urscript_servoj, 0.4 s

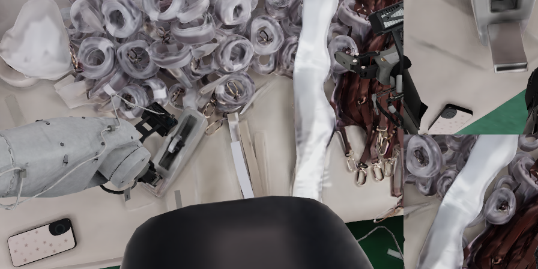R joints -85 -36 109 -124 -29 4 68, 459 -349 289, 78 21 -59, 27 -96 2, 120. L joints 138 73 -124 -119 -39 16 -31, 305 125 123, 3 -3 -100, -75 -66 -1, 94. Camera 184 2 1007, 19 -3 -98, -14 -99 0
servoj([-1.4859, -0.6246, 1.9106, -2.1723, -0.5086, 0.0646, 1.1808]) # right
rq_move(0) # right
servoj([2.4054, 1.2708, -2.1644, -2.0778, -0.6760, 0.2796, -0.5477]) # left
rq_move(56) # left

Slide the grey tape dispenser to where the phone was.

servoj([2.4827, 1.3539, -2.2690, -1.9280, -0.7787, 0.3410, -0.6006]) # left
rq_move(57) # left
